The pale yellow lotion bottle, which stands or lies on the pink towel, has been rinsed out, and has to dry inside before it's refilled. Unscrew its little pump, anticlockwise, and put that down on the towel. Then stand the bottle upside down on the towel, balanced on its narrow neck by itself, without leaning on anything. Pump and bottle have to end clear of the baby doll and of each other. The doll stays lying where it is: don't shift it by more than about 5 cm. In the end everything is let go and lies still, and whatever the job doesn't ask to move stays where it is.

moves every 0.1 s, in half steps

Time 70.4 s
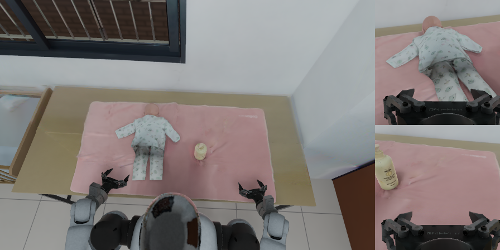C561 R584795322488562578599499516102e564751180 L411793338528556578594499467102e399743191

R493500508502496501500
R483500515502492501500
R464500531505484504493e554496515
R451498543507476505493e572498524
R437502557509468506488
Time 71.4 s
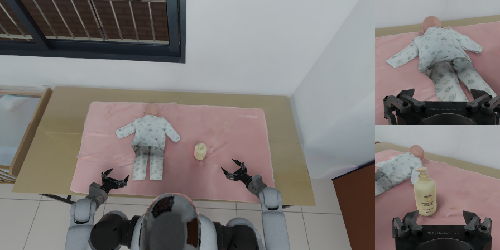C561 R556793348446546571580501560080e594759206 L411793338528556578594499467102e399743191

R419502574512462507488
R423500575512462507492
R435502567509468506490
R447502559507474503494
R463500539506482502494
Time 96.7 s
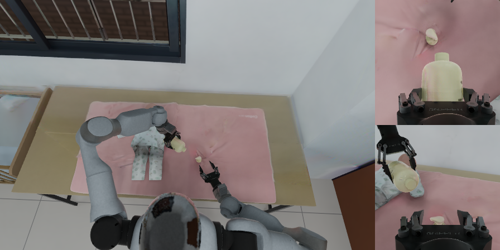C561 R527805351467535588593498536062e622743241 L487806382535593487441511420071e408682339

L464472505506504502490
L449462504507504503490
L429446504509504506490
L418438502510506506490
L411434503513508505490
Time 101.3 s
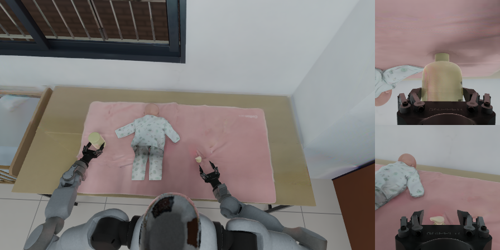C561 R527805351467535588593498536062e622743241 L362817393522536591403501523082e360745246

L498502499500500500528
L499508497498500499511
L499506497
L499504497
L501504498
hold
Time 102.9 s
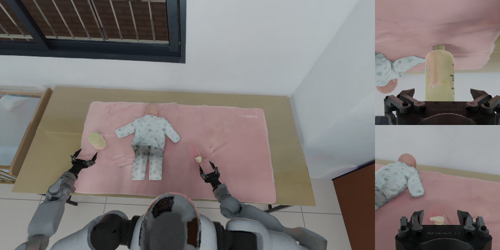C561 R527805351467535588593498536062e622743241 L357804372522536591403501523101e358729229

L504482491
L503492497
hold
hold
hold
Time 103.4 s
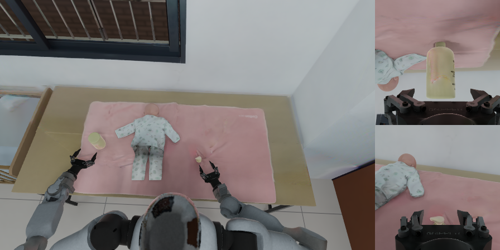C561 R527805351467535588593498536062e622743241 L357802372522536591403501523101e357727228

hold
hold
hold
hold
hold
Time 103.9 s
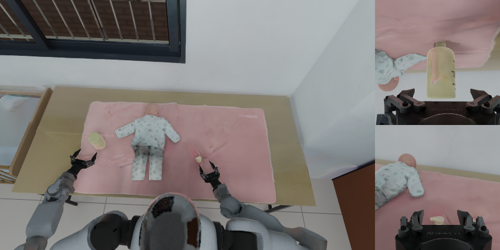C561 R527805351467535588593498536062e622743241 L357802372522536591403501523101e357727228

hold
hold
hold
hold
hold
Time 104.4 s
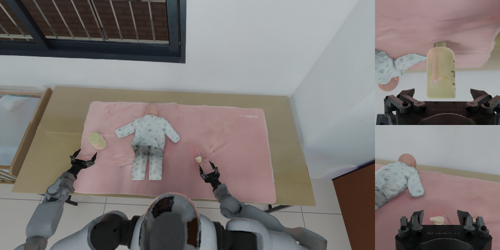C561 R527805351467535588593498536062e622743241 L357802372522536591403501523101e357727228

done
